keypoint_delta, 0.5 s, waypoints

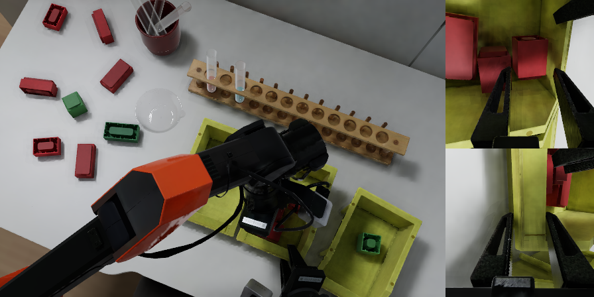R 111 893 66, -14 59 79, 25 -76 61, 27. L 79 877 123, 15 94 -30, -37 -23 -90, 38. Camera 937, 0 96 28, 100 0 0

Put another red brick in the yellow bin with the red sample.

R500500500503490508497509492 L463417496525505517515496513
